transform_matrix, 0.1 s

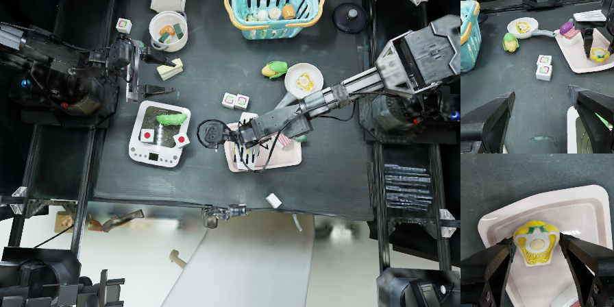R -139 -20 22, 1 17 -99, 100 -6 0, 46. L 18 176 145, 6 -95 -32, -100 -5 -6, 60. Camera -310 8 794, 20 1 -98, 5 -100 0
right matrix: 0.057 0.998 0.007 -0.139 0.984 -0.057 0.171 -0.020 0.171 -0.002 -0.985 0.022; gripper: 0.046
left matrix: -0.038 -0.997 0.062 0.018 -0.319 -0.047 -0.947 0.176 0.947 -0.056 -0.316 0.145; gripper: 0.060

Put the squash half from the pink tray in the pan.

right matrix: 0.057 0.998 0.007 -0.140 0.983 -0.057 0.173 -0.019 0.173 -0.003 -0.985 0.026; gripper: 0.001
left matrix: -0.038 -0.997 0.062 0.018 -0.318 -0.047 -0.947 0.175 0.947 -0.056 -0.315 0.145
